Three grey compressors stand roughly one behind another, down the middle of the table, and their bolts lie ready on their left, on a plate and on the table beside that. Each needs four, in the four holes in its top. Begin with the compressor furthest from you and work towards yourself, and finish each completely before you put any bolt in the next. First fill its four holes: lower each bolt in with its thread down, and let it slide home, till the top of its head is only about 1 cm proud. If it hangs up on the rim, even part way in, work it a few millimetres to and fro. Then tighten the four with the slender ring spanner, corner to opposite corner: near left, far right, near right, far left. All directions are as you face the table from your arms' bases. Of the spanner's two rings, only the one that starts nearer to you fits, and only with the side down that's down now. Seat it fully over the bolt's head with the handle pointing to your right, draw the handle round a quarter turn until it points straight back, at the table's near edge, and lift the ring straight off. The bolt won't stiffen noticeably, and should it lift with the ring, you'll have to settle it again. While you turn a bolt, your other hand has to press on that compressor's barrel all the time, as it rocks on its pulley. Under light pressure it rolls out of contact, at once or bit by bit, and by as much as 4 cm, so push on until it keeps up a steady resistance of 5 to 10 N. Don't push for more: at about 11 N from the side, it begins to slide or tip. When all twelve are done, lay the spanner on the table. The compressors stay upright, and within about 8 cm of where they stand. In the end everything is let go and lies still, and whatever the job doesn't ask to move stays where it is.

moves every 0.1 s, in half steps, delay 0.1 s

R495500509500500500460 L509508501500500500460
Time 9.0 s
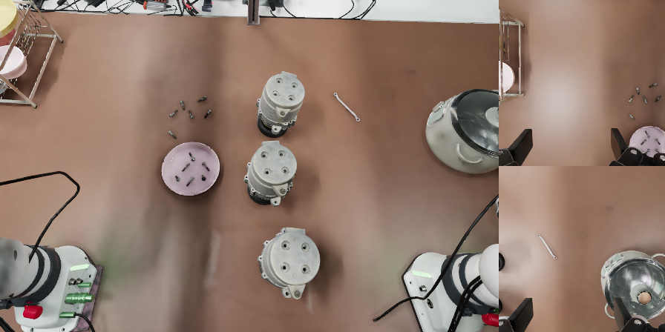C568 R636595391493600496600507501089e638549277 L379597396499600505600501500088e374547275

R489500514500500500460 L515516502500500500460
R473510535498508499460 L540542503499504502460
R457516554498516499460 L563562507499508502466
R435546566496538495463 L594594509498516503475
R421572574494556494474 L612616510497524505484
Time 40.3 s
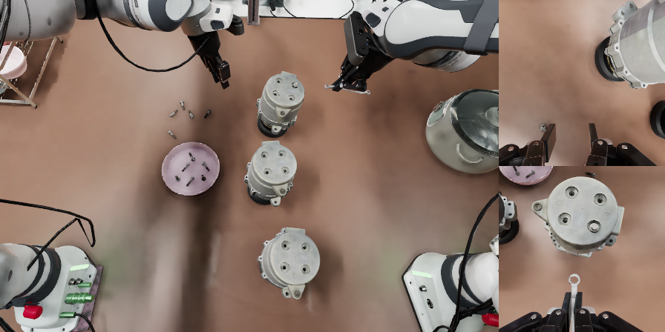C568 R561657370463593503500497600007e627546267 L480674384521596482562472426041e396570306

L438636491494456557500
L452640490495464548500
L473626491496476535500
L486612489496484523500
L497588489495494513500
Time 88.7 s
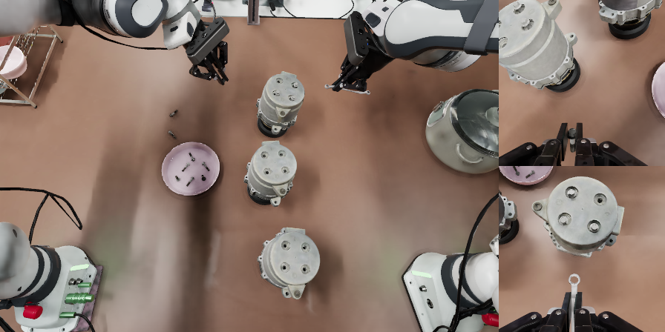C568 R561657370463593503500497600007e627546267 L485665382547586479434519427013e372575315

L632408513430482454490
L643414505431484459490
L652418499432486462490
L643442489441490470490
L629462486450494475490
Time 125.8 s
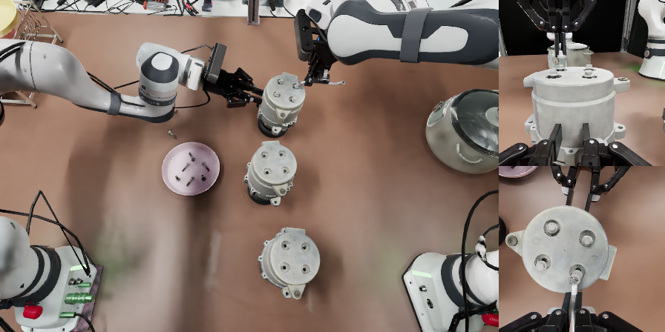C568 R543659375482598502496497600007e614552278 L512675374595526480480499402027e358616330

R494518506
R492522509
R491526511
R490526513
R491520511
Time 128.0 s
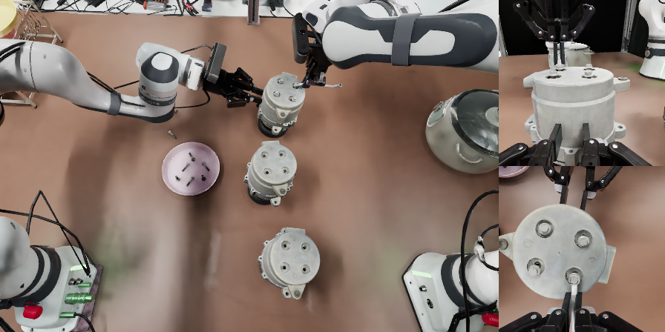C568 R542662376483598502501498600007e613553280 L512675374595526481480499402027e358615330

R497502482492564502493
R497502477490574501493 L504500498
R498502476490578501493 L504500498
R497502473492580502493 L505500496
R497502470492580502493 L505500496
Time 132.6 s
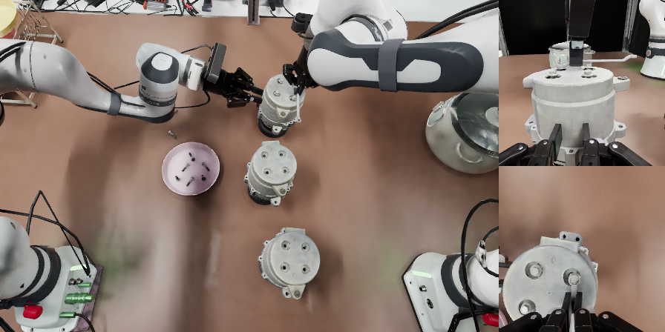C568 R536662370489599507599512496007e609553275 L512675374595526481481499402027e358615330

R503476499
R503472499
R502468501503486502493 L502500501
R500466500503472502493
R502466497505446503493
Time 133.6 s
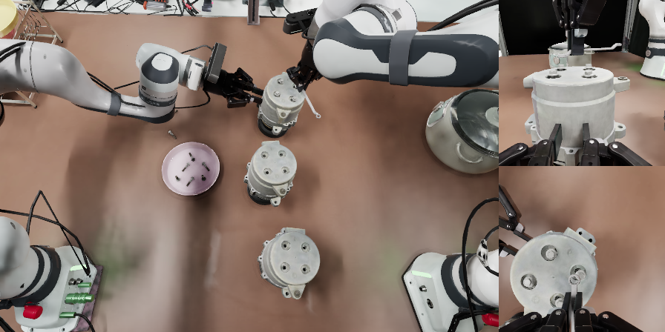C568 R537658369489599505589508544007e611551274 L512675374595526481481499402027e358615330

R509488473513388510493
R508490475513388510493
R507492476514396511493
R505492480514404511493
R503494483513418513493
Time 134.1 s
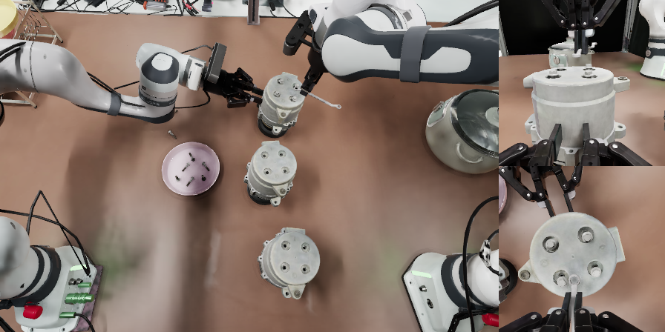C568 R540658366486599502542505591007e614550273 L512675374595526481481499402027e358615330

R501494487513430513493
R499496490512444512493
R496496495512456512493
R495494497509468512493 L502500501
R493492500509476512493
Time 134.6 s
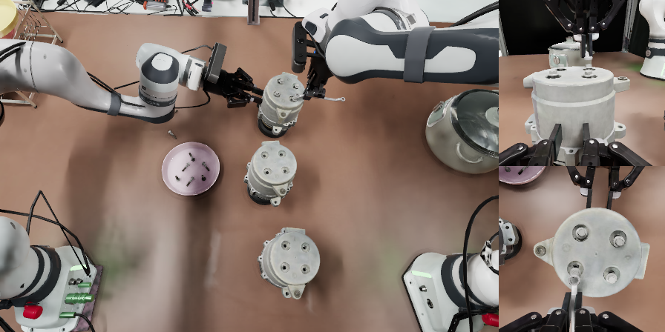C568 R541660364485599499505502600007e615550273 L512675374595526481481499402027e358615330

R494490503509484512493
R494488503507488511493 L503500502
R492488502507492511493
R492488502506494513493
R492488502506496513493
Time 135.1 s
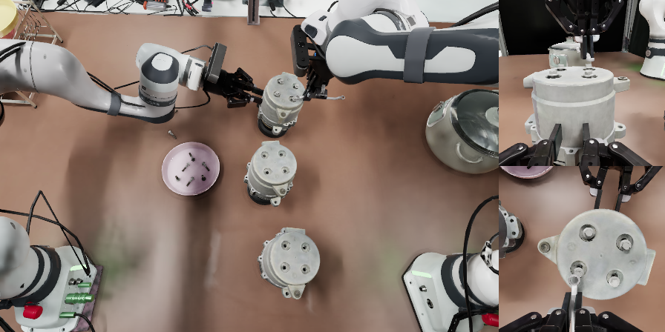C568 R541660364484599499498501600007e615550273 L512675374595526481481499402027e358615330

R494488503507496511493
R494486503506496510493
R494486503506496510493
R494486503506496510493
R494486503506496510493
R494486503506496510493
R494486503506496510493
R496488502506498510493 L502500501
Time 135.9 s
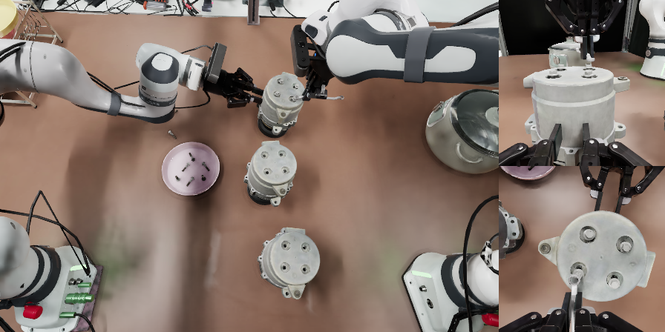C568 R541660364483599499497500600007e616550273 L512675374595526481481499402027e358615330

R498490499503498506493
R499494497
hold
hold
L503500502
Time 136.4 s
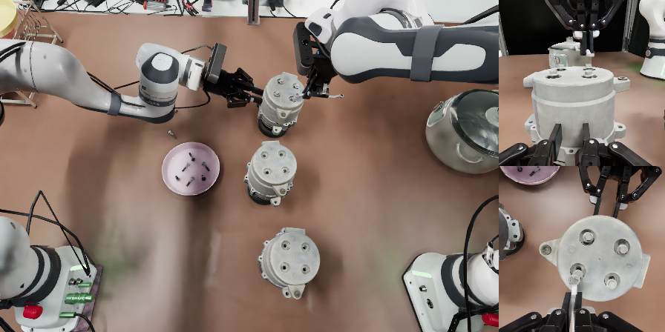C568 R540658364480598500496499600007e617549272 L512675374595526481481499402027e358615330

hold
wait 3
R498506503
R497512505
R494518506
R493522508
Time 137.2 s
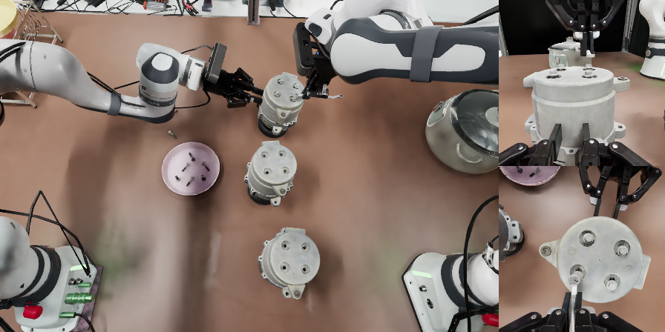C568 R540659364479598501496498600007e617549272 L512675374595526481481499402027e358615330

R491524511
R490524513
R491520511
R493516512 L502500501
R494512510
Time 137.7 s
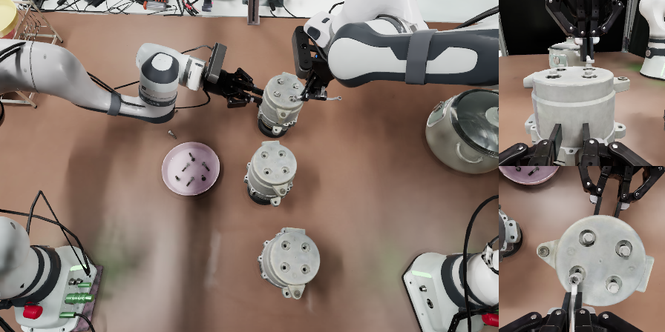C568 R540661364479598501496498600007e616550273 L512675374595526481481499402027e358615330

R494508510
R492508509
R492508509
R492508509 L503500502
R492508509
R494508510
R494508510
R495508509
R494508506 L502500501
R494504506
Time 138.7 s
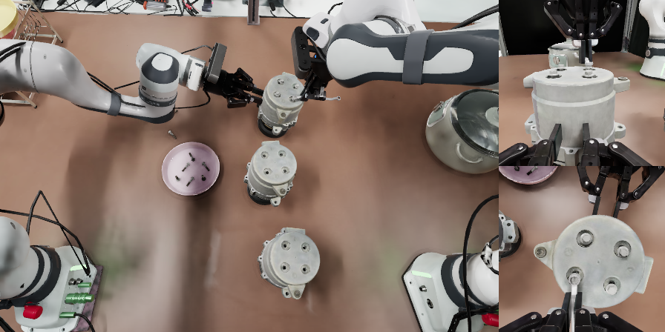C568 R539662365479598501496498600007e616550273 L512675374595526481481499402027e358615330

R494500506
R497500505
R498500503
R498500503
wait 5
R498502499500510500493 L501500503
R500502496498520499493
R499502490496538500493
R498502487495554501493
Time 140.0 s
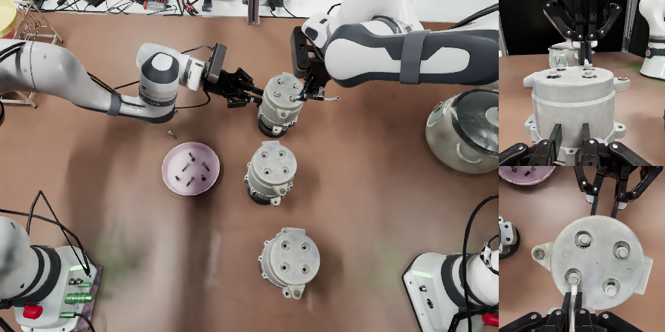C568 R539662365479598501499499600007e615550274 L512675374595526481481499402027e358615330

R497502482493568500493
R497504477493578500493
R496504472494582499493 L503502495
R495504469494584499493 L505502496
R495504469494586499493 L506502494
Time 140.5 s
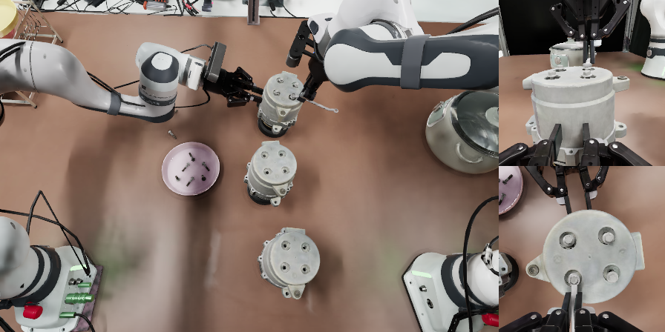C568 R538662364479598503539506592007e615550273 L512675375595526482481499402027e358615330

R497506470494586499493 L503502495
R495506474494586499493 L503502495
R495506474494586499493 L503502495
R494506475492586498493 L503502495
R493506477492586498493 L501502494
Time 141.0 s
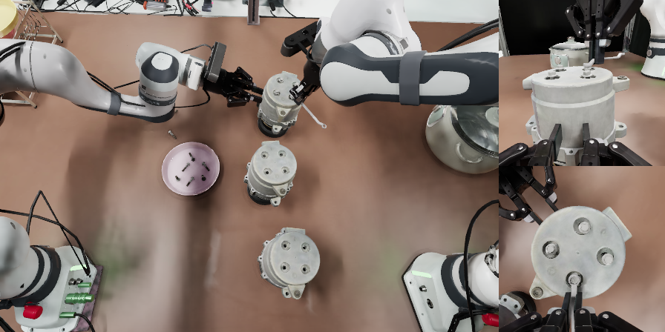C568 R536662361482598506580511559007e615549271 L512675375595526482481499402027e358615330

R492506479494582499493 L501502494
R492504482494576499493 L500502496
R495504485494566499493
R497504489495556497493
R501504491495544497493
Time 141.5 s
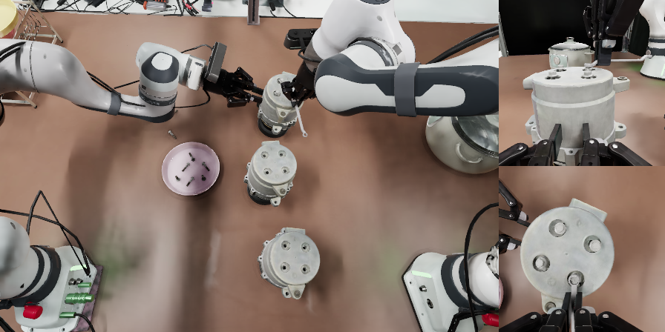C568 R533661359485598509598514517007e614549270 L512675374595526481481499402027e358615330

R501504494496536495493
R504506493497526494493
R504506493499520495493
R507506492499512495493
R507506492499508495493
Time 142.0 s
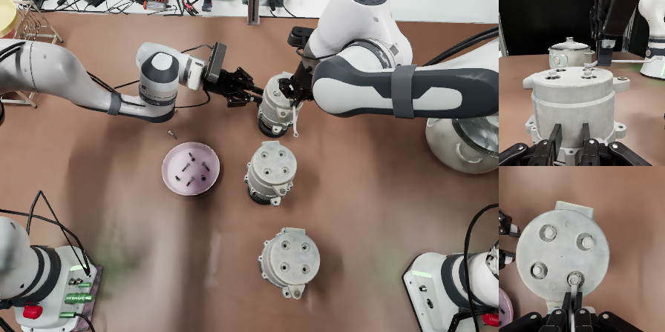C568 R532661359485598509599515499007e613549270 L512675374595526481481499402027e358615330

R507506492500506493493
R507506492500506493493
R507506492500506493493
R507506492499506495493
R507504492499506495493
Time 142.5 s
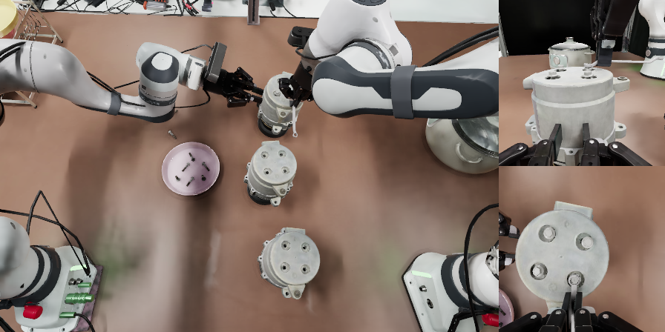C568 R532661359485598510599515498007e613549270 L512675374595526481481499402027e358615330

R507504492499504495493
R507504492499504495493
R507504492499504495493
R507504492499504495493
R507504492499504495493
R507504492499504495493 L498502499
R507504492499504495493
R508504495
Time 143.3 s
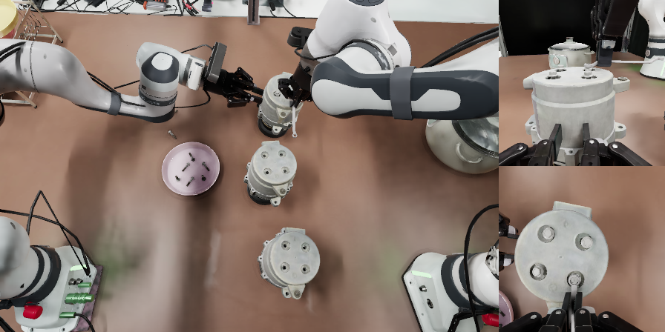C568 R532661359487599510599514497007e613549270 L512675374595526481480499402027e358615330

R508504495 L500502500
R506504497
R506504497
R506504497 L502502501
R506504497
R506504497
R508504498 L503502502
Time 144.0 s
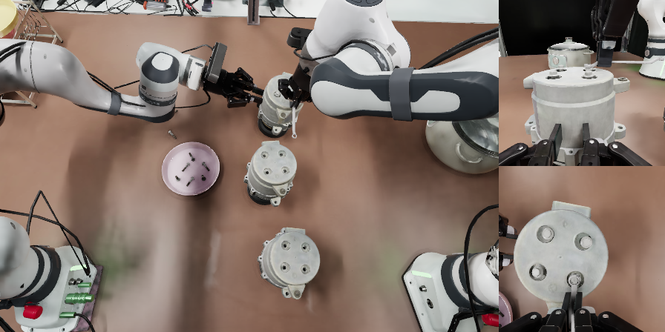C568 R532661359488599510599513496007e613549270 L513675374595526481480499402027e358615330

R508504498 L503502502
R505504499 L506502501
R505504499 L506502501
R505500499 L506502501
R508496498 L506502501
R508490498 L506502501
R508484498 L506502501
R507478500 L506502501
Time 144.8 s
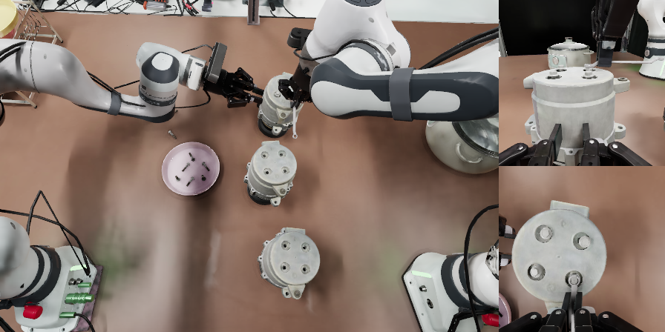C568 R533662358488599509599512496007e613549270 L513675374595526481480499402027e358615330

R505474499 L506502501
R502468504502490501493 L506502501
R503464506502480501493 L506502501
R502462517504458500493 L506502501
R503462527505438499493 L506502501
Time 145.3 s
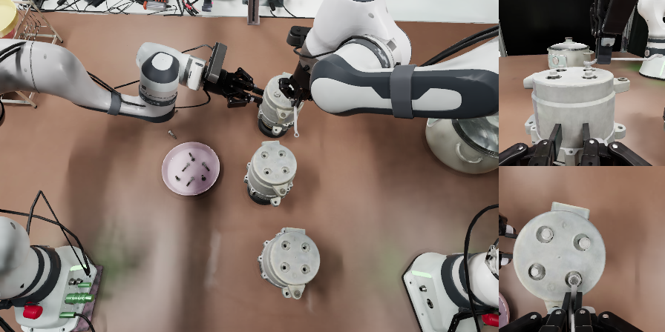C568 R533660359489599509599511500007e613550270 L513675374595526481480499402027e358615330

R502466536506422497493 L506502501
R499472541506410497493 L506502501
R495478541505404499493 L506502501
R490484541504400500493 L506502501
R487486539504400500493 L506502501
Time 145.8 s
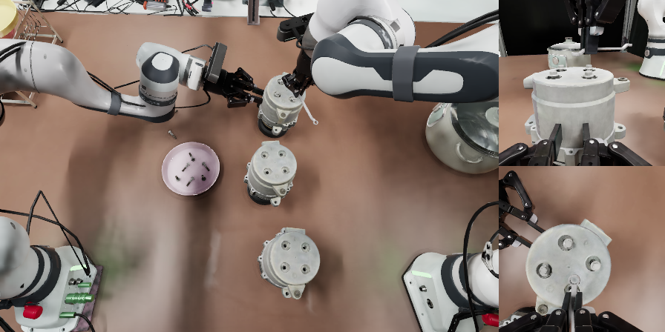C568 R534657365490599508588505547007e612550272 L513675374595526481480499402027e358615330

R485486538504400500493 L506502501
R484486539505398503493 L504502500
R484486539505398503493 L504502500
R484488539504406505493 L504502500
R485488538504414505493 L503502502
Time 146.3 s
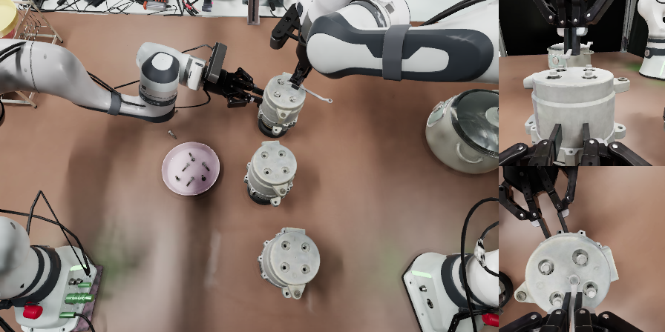C568 R534657371490599505545501589007e610553277 L513675374595526481480499402027e358615330

R484490535503426506493 L504502500
R483492532503436506493 L506502501
R483492525502450508493 L506502501
R484492519502460508493 L506502501
R486492512500472507493 L506502501
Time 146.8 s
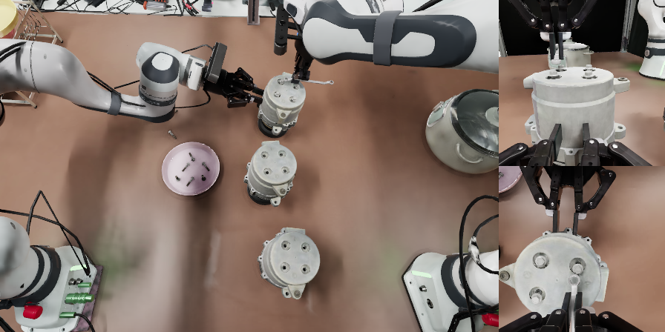C568 R533658377489599503507498600007e608556281 L513675374595526481480499402027e358615330

R488490509500480507493 L506502501
R488486505499486509493 L506502501
R489484503499488509493 L508502502
R489482503499490509493 L508502502
R489482503499492509493 L508502502
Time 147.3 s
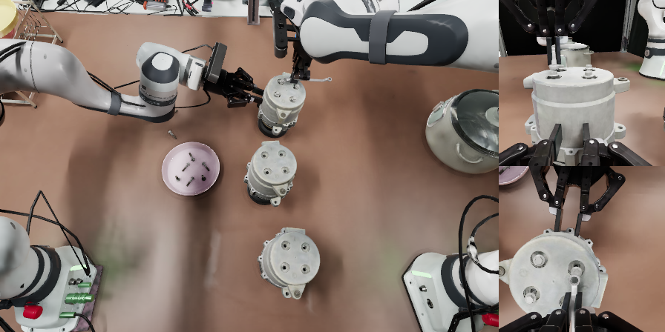C568 R533659378490599502499498600007e607557283 L513675374595526481480499402027e358615330

R490482501499494509493 L506502501
R492482502499494509493 L506502501
R492482502499494509493 L506502501
R492482502499494509493 L506502501
R492482502499494509493 L506502501
R490482501499494509493 L506502501
R492484502500496507493 L506502501
R496486500 L506502501
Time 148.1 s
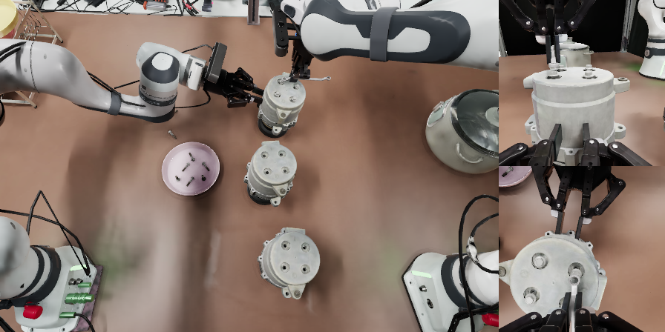C568 R532659378488599502497498600007e607557283 L513675374595526481480499402027e358615330

R497490498 L506502501
R498490496 L508502502
R499490497 L508502502
R499490497 L508502502
R499490497 L508502502
R499490497 L506502501
R499492497 L506502501
R499492497 L506502501
R501494498 L506502501
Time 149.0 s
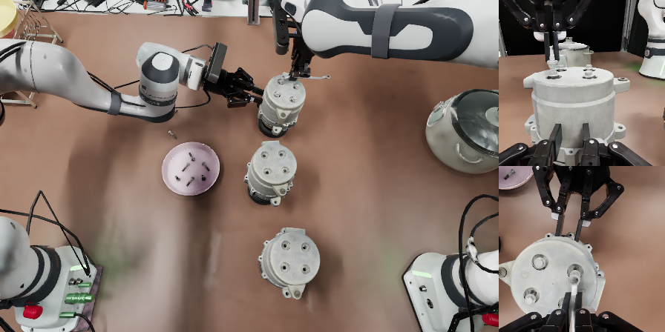C568 R532658379486599502496498600007e608557283 L513675374595526481480499402027e358615330

L506502501
L506502501
L506502501
L506502501
L506502501
L506502501
L506502501
R502502497 L506502501
R502502497 L504502500
R502504497 L506502501
R499510497 L506502501
R498514499 L506502501
R497520501 L506502501
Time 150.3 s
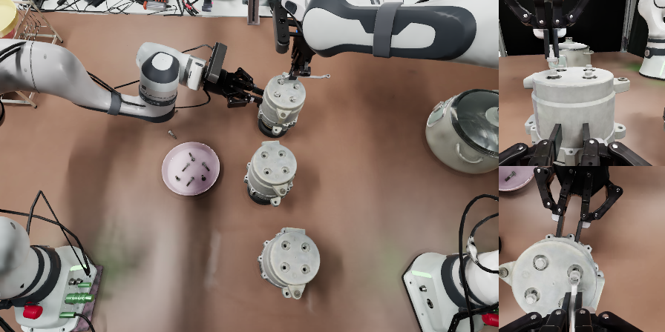C568 R531657378486599502496498600007e608557283 L513675374595526481480499402027e358615330

R495524504 L506502501
R493528508 L506502501
R492526509 L506502501
R491524511 L506502501
R492518509 L506502501
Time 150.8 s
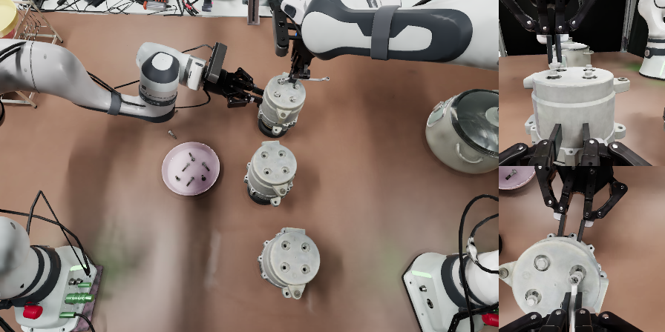C568 R531659378486599501496499600007e607557283 L513675374595526481480499402027e358615330

R494516510 L506502501
R494512510 L506502501
R494512510 L506502501
R494512510 L506502501
R494512510 L508502502
R494512510 L508502502
R495512509 L508502502
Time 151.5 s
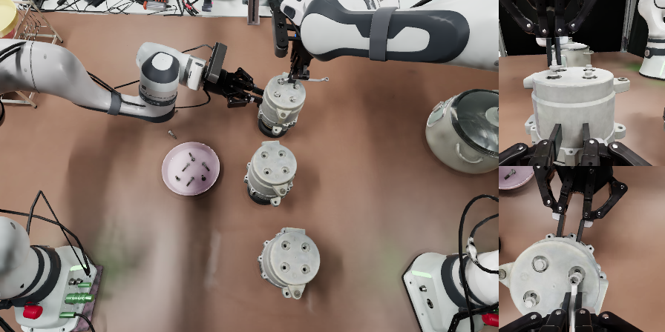C568 R531660378486599501496498600007e607557284 L513675374595526481480499402027e358615330

R496510507 L508502502
R498508503 L508502502
R497502501 L508502502
R497500501 L509502501
L508502502
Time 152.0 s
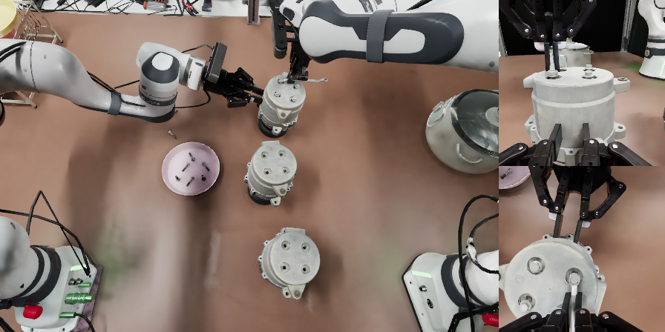C568 R531661379486599502496498600007e607558284 L513675374595526481480499402027e358615330

R498502499497510501493 L506502501
R500502496497518501493 L506502501
R500502493496538500493 L506502501
R500502488494554499493 L506502501
R498502483491568499493 L509502501
R498502480491578499493 L509502501
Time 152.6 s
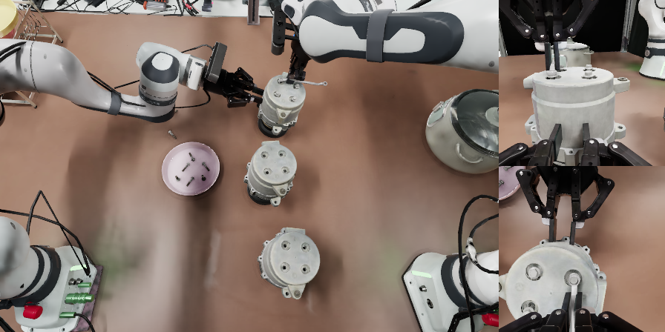C568 R530661378485599501512501599007e607558284 L513675374595526481480499402027e358615330

R495502476491582499493 L510502499
R494502475491586499493 L510502499
R494502475491586499493 L511502497
R493500477491588499493 L511502497
R492500479489588498493 L511502497
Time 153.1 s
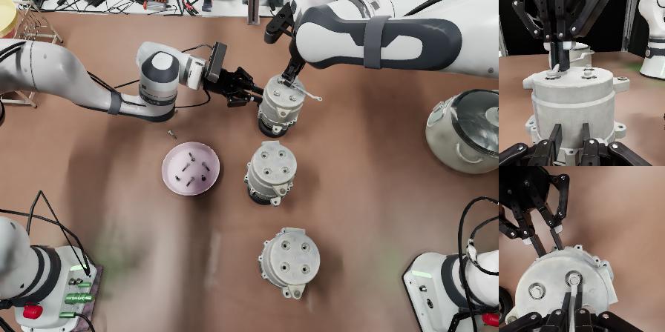C568 R529661376486599502557507582007e606557282 L512675374595526481480499402027e358615330

R492500479489588498493 L511502497
R491500481488588500493 L509502496
R490500482488588500493 L509502496
R490500485489582498493 L509502496
R491502488489578498493 L508502498
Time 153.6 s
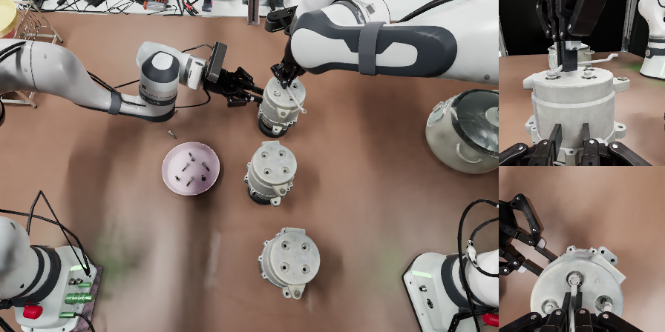C568 R526660374486599503590512542007e604557280 L513675374595526481480499402027e358615330

R492502490492568498493 L508502498
R493502491492558498493 L507502500
R496502495495546497493 L507502500
R496502495495538497493 L507502500
R497502498495528497493 L507502500
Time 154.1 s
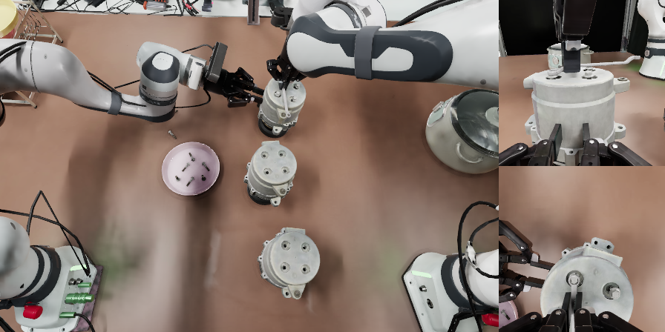C568 R525660373486599504599514507007e603557279 L513675374595526480480499402027e358615330

R498502499498522496493 L506502501
R498502499498514496493 L506502501
R498502499498510496493 L506502501
R498502499498508496493 L506502501
R498502499498508496493 L506502501
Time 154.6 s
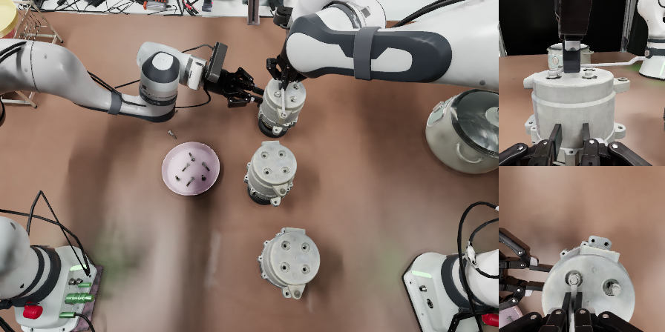C568 R525660373486599503599514499007e603557279 L513674374595526480480499402027e358615330

R498502499499508495493 L506502501
R498502499499508495493 L506502501
R498502499499506495493 L506502501
R500502500499506495493 L506502501
R500502500499506495493 L506502501
R500498500499506495493 L506502501
R500494500499506495493 L506502501
R501488498499504495493 L506502501
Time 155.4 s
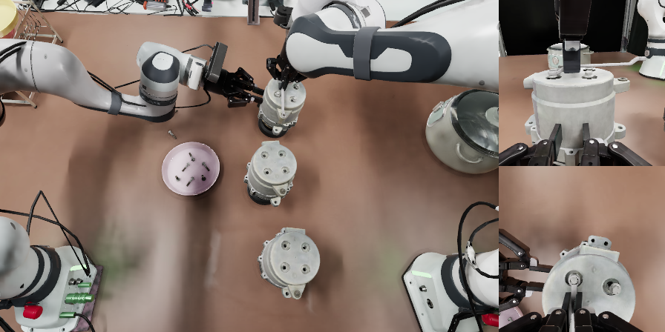C568 R525660373486599504599514498007e602557279 L513674374595526480480499402027e358615330

R503482499498504496493 L506502501
R505478499498504496493 L497502501500500500514
R506474497498504496493 L487500502500500500514
R508470491498504496493 L459494503491496507511
R512468484498504496493 L426486507483494513500
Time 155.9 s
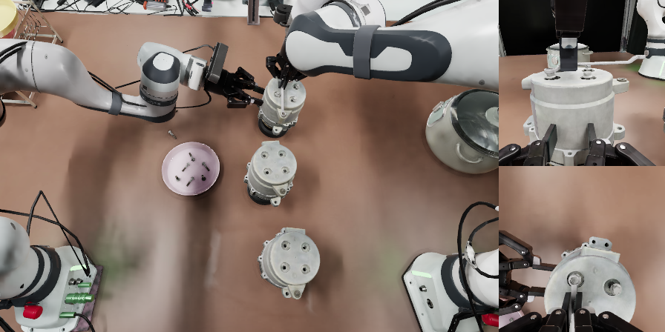C568 R524659373486599504599514498007e603557278 L513674373594526480480499402040e358614329

R524464459499490497493 L388478506462488529500
R536460435501476498493 L357470502448482541500
R551464409505446499493 L342474493435476555500
R563468393511424502493 L340482485432472564500
R566474388515408506493 L345496476431466571500
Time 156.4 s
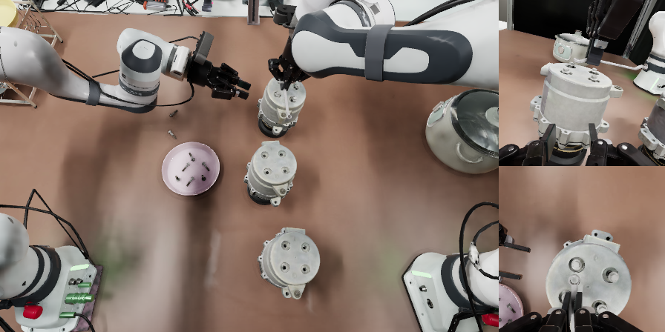C568 R526656368485599503598515512007e606554275 L499669375592533479490468406041e352602325

R565478390520400509493 L351504473431462573500
R563482393522396510493 L357510471434456573500
R558486397523396511493 L357512471434452573500
R553488401525396512493 L358514472438446570500
R551488405527396513493 L358514472441442569500
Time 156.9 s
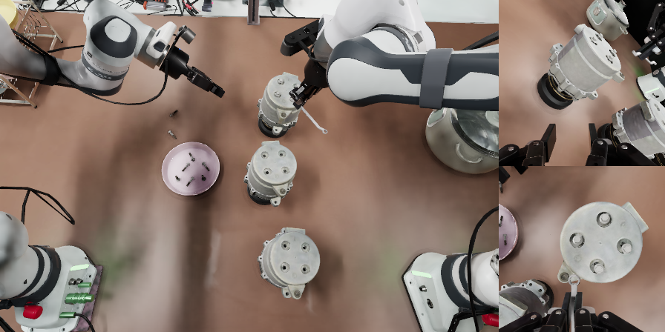C568 R534654352479598503572514568007e620547265 L480667371579557477528434430041e356574311

R550488404529396515493 L361516472443436569500
R548488403531396514493 L364518471446434568500
R545490399533398515493 L367520470450430566500
R547490396533398515493 L369522470453428565500
R546494397531408514493 L369530467458424563500
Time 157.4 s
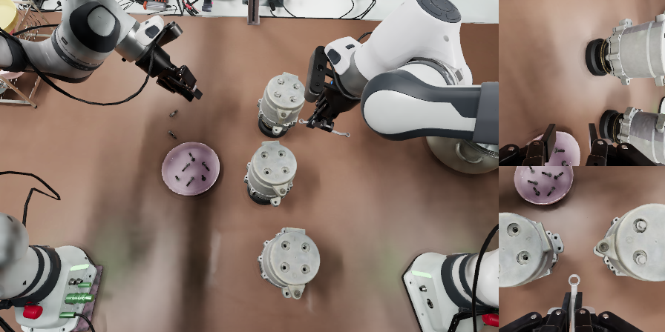C568 R541655337471596503515502599007e634544255 L462669368561577479572436475041e366557295

R544494401529418515493 L367536466461424563500
R537494413522438513493 L371554466465422563500
R530494425519454511493 L377568465469420561500
R522494443511472509493 L395592469473420558500
R515496458508484507493 L413612474476418556500
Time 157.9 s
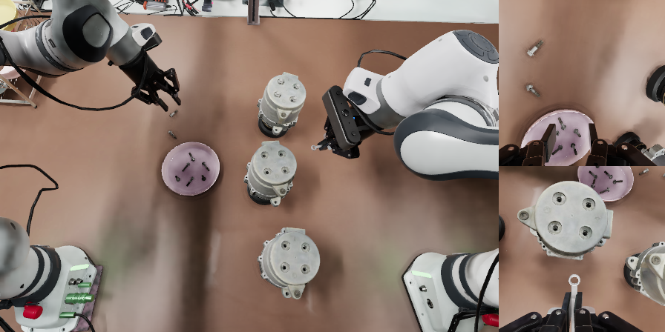C568 R548656323465594502473488595007e647544248 L445675364537591482591468528041e375551286

R509496473506490506493 L437622484483426548500
R505496484504494505493 L458626489488434540500
R502494489505494503493 L474612494494450526500
R501492494505496503493 L479600497494464518500
R501490494503496502493 L479578497497478510500
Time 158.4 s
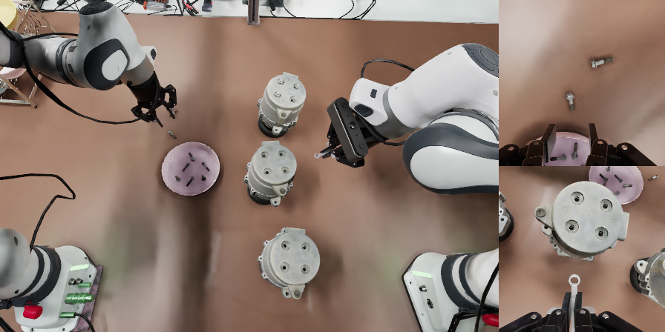C568 R549657319464593502469486594007e651545246 L438692361516598485576497565041e378554290

R501490494 L478560498497486505500
R501490494 L478544501497492501500
R501490494 L478534501
R501490494 L480528502
R503492495 L480526502
